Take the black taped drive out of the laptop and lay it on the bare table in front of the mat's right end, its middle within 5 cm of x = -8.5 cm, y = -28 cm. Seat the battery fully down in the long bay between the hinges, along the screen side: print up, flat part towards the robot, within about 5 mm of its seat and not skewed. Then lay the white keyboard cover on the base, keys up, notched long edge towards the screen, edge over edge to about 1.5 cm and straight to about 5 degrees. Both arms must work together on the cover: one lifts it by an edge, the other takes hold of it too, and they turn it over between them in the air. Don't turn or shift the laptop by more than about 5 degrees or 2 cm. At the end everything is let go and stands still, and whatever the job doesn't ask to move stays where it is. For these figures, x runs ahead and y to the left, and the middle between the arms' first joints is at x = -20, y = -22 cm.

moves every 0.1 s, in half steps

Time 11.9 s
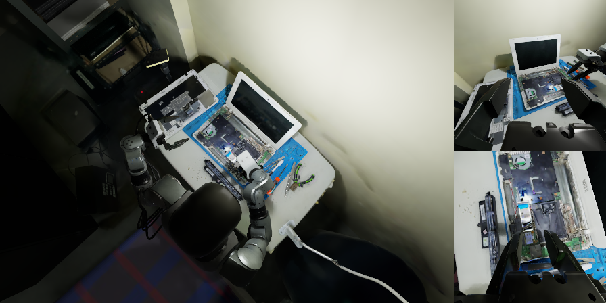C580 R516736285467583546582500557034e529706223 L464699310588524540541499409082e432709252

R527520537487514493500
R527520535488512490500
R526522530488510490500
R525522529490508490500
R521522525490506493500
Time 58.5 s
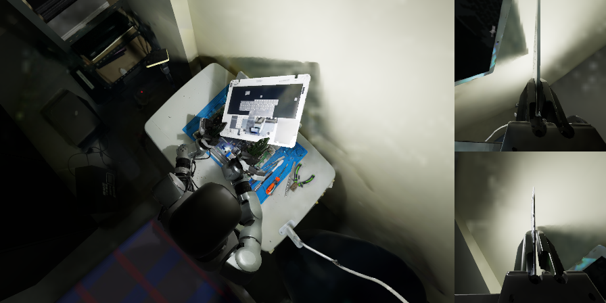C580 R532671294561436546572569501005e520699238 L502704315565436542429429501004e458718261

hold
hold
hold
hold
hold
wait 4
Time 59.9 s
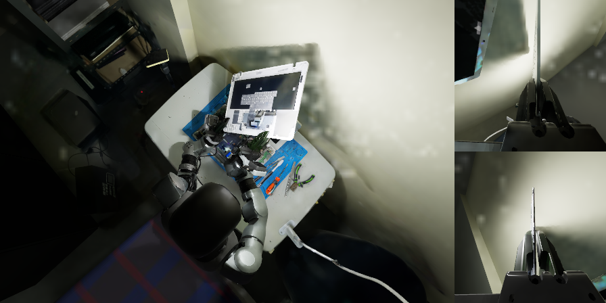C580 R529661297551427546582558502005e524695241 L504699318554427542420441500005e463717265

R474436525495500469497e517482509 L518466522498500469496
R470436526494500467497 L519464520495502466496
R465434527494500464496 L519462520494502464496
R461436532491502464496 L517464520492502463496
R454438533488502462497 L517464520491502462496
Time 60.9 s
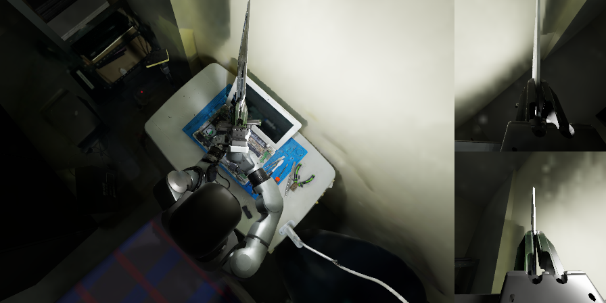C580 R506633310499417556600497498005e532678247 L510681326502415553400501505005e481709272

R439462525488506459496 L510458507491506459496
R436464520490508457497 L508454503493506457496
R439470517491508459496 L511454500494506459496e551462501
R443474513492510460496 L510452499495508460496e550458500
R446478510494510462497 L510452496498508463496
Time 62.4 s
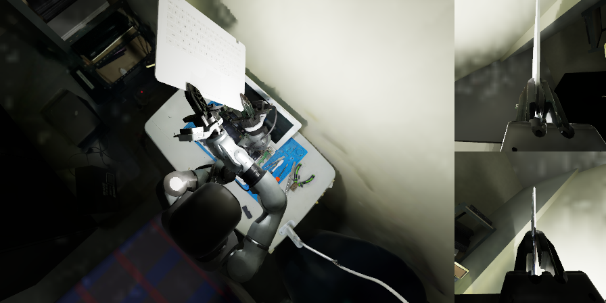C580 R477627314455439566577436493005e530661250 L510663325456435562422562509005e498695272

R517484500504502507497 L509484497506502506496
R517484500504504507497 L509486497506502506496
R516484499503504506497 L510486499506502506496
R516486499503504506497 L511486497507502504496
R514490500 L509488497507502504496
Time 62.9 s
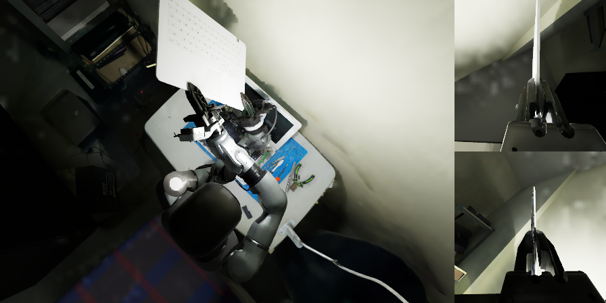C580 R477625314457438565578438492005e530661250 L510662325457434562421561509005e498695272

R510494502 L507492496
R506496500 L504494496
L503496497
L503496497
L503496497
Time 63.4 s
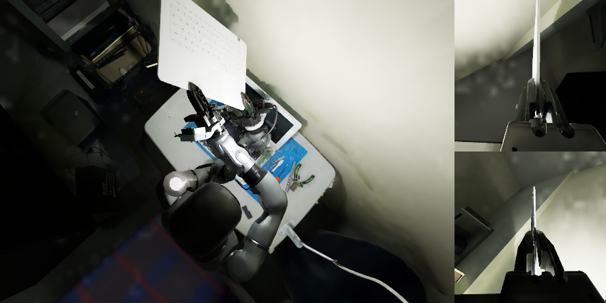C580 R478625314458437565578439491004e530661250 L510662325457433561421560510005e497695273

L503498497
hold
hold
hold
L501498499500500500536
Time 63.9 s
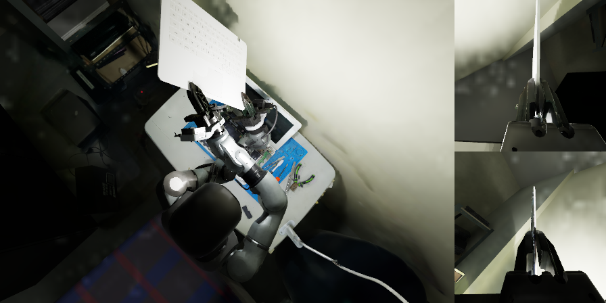C580 R478625314458437566578438491004e530661250 L511661325458433561421560511009e497695273

L501498499500500500536
R497498497 L500502503496498501526
R490498493501494501497 L500504503496498501506
R490498493 L496506504
R493500496 L496506504
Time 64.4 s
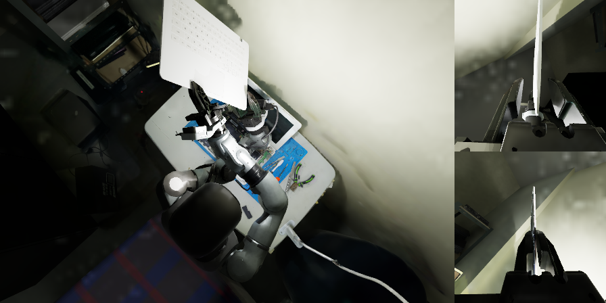C580 R479625315458437566578438491004e530661250 L511661325458432560420559512039e498695272

R496500498 L496504504
L511520500490506501500
L526538495483512502500
L534550492477516502500
L540552492477518502500
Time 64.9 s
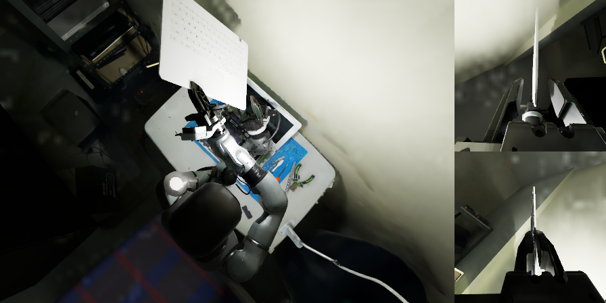C580 R479625315458437566578438491004e530661250 L515667324462438569421560511039e497696270

L510542504491500517500
L484532512505486534500
L466522516517474553500e469532513
L459518515523468561500e463534516
R500518500493504496497 L456524515522466567500
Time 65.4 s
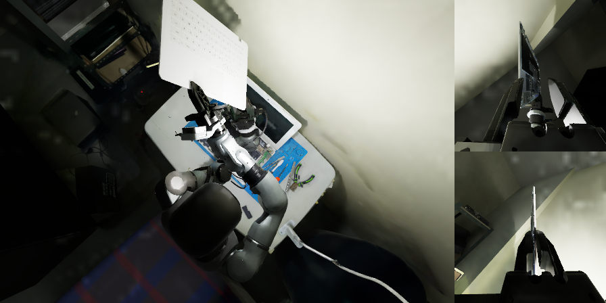C580 R479625314458438566578438491004e531661250 L508675328473426561406533499039e492702271

R501536499486506491497 L460528513521466568500
R503554500479510487497 L463528510521468568500
R506562503476512487497 L463530510520468570500
R506566500475514485497 L464530506520468570500
R506570500474514484497 L462530506518468568500
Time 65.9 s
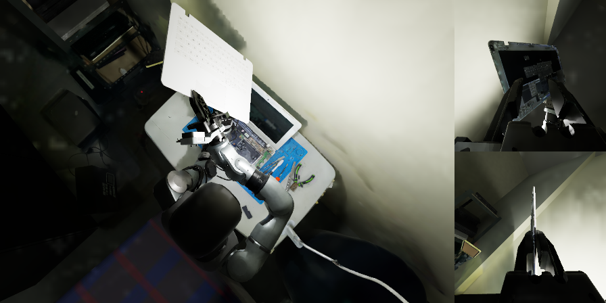C580 R478636313457452577572430497004e534660248 L498683331504411546405483474039e478710274

R506574500472516482497 L460532505520468570500
R507576502472516482497e510514496 L457532505520470570500
R508578500472516482497e507516496 L455532505520470570500
R511574500472516482497 L453532503521470568500
R509572497471516481497 L452532502521470568500
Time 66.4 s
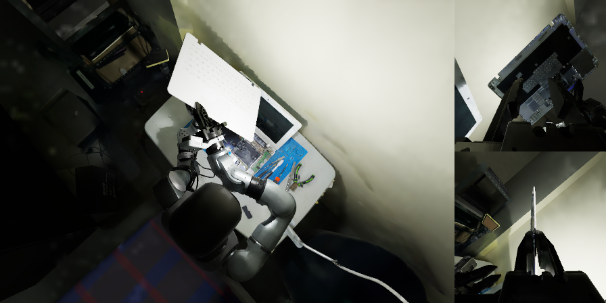C580 R479653313460477589562422507004e536662247 L487691332542418538434444450039e462714274

R511578497469518479497 L450532503521470571500
R511584497469518477497 L448532500521472571500
R509586497468518478497 L445532500522474573500
R510588496468518478497e481520512 L443532499522476573500
R514592495469518477497e478528512 L443532499524476574500
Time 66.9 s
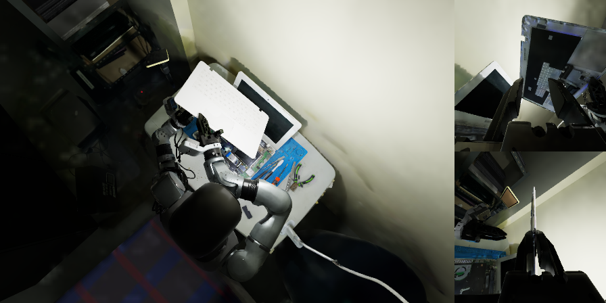C580 R479672311469506595552417522004e533663249 L476699332574445538481429432039e447713272

R517592495471518478497 L441532499524478574500
R520592495474518478497 L438528499527480574500
R519598493475518480497 L434528497525484576500
R523606492476516481497 L434528494525486576500
R521602491479514481497 L431526494524490577500
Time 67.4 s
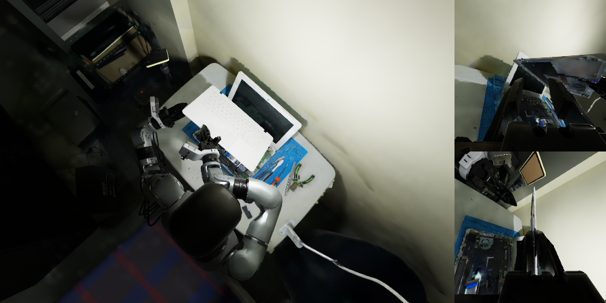C580 R481693309480530593544417535004e528670251 L464706331591486539525444421039e433708268

R519598491483512483497 L429524493524492577500e434456477
R516588490488512481497e480552497 L428522491525498578500e435448479
R514582492492510483497e482552493 L432520490524502577500
R513562496500506483497 L432516490522506578500
R511552497503504483497 L431514488522508578500
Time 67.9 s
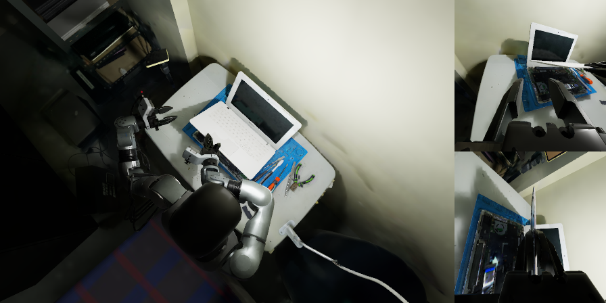C580 R483712306489540591539418541004e524680250 L451712328587532538545478414039e422699264

R503544497507502487497 L438508490518508565500
R500540497509502489497 L449502493516508551500
R497536497512500489497 L465494498509504530500e478464491
R499534499510498488497 L474490502507500516500e482468493
R501522499509498489497 L484490504504498504500
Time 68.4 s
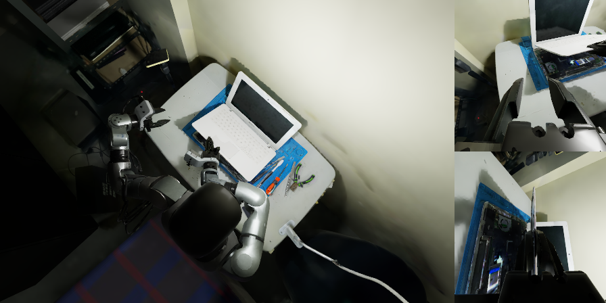C580 R483720306493537593535414537004e522685248 L445714327578552535543497410039e417692263

R500510500507498493497 L487490504
R499502499504498496497 L484490504503496503500
L484490504501496504500
R497500497 L487490504
L491494503
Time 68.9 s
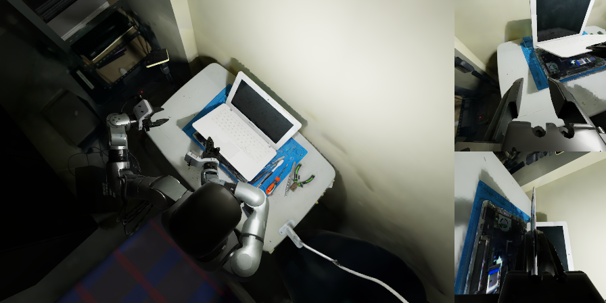C580 R483721306493536593533413536004e521685248 L444713327577553536544498410039e417691263

L496498501
hold
hold
hold
hold
R497510500503502497497
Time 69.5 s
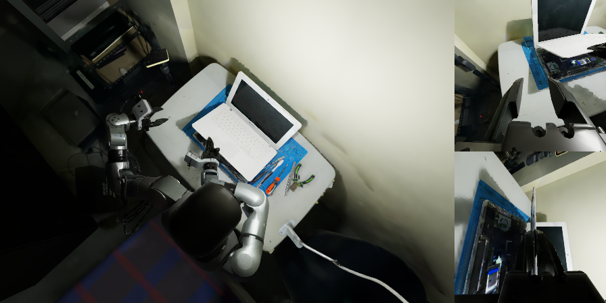C580 R483721306493535593532412535004e521686248 L443712327577553537544498410039e416691262

R496520501506502494497
R497526503507504493497
R501524504509504492497
R501522504507502493497
R501520501506500494497
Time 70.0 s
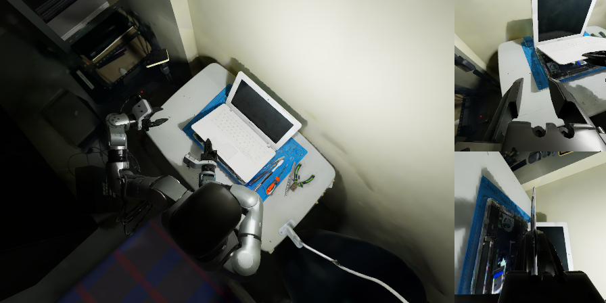C580 R482726306496531595529409531004e517689247 L443712327577553537544498410039e416691262

R501518501504500496497
R500518500504500496497
R500510500
R500506500
hold
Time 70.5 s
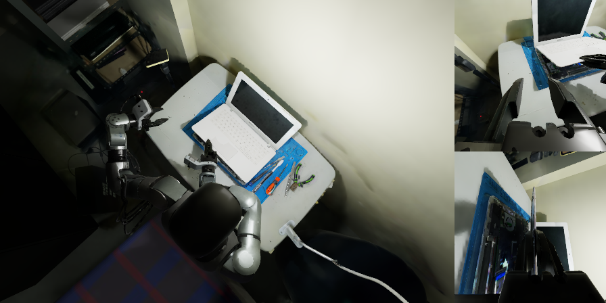C580 R482729305497529596527408529004e516691246 L443712327577553537544498410039e416691262

hold
hold
hold
R501502501496500504540
R501502501491500508540
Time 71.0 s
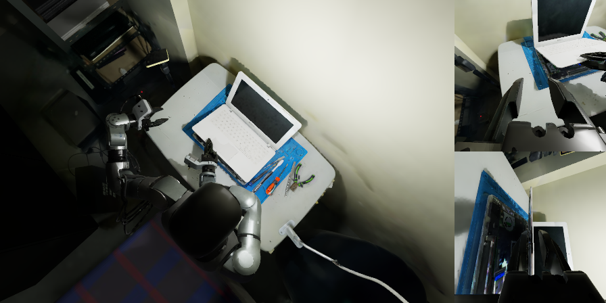C580 R483729306497529596527408529025e516691246 L443712327577553537544498410039e416691262

R497510500483500517540
R494516497477500525540
R496524498472500529533
R497528500471498530517
R496528501472498529505
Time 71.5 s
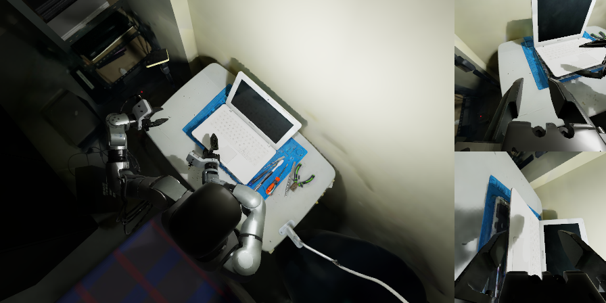C580 R483732306491542590540419542081e520690246 L443712327577553537544498410039e416691262

R497528503475500526500
R501522504481500518500
R503518506487500512500
R501518501491500508500
R499518499494502506500
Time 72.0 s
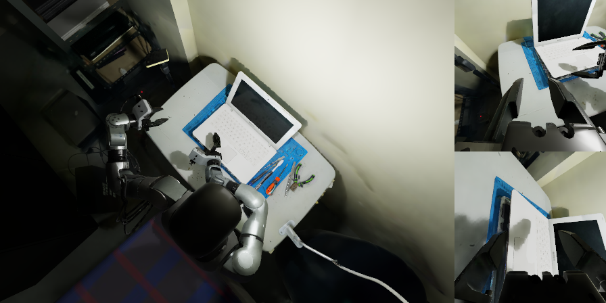C580 R484736307487549586548427549082e521690246 L443712327577553537544498410039e416691262

R494518494
R493514493
R489508488499496501500
R485506484499494501500
R479504478497492503500
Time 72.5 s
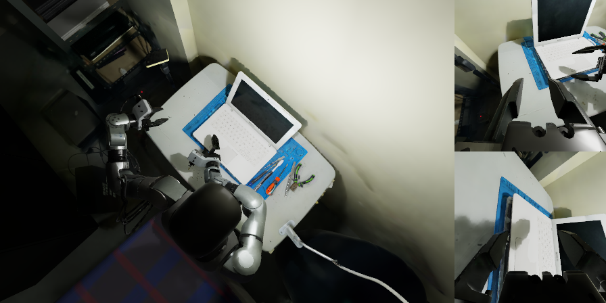C580 R482738305486549586547427549082e521691245 L443712327577553537544498410039e416691262

R481504477497494503500
R488502473496492501500
R496500470496492501500
R501494469494490503500
R506490469494490503500
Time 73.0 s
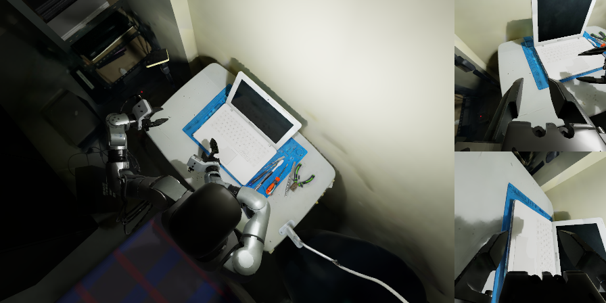C580 R481736301481548586544426551082e524691244 L443712327577553537544498410039e416691262

R509488469494490503500e536496488
R511488468494490503500e537496487
R511482471496490501500
R511480471496490504500
R512478469496488504500
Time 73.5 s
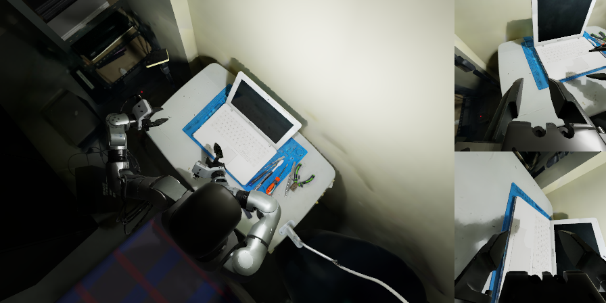C580 R485732295476549584541426554082e532688242 L443712327577553537544498410039e416691262

R512478466496488504500
R514478465494488503500
R514480459494486503500
R519480459494486503500
R517480457493484504500
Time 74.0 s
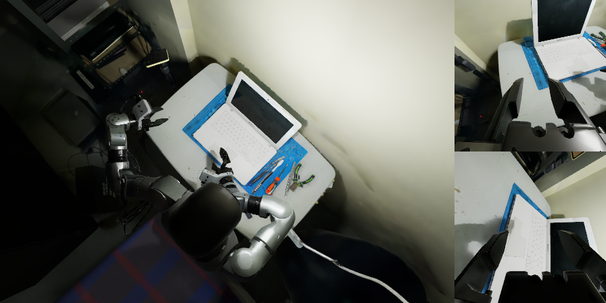C580 R490727289470549582537426557082e540683239 L443712327577553537544498410039e416691262

R504486469496488504500
R496496482494494503500e512498489
R495502491494498503500
R499502496
hold
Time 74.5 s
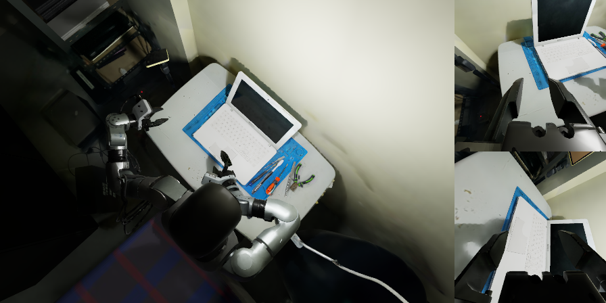C580 R491725286466549580535427559082e544681237 L443712327577553537544498410039e416691262

hold
hold
hold
hold
hold
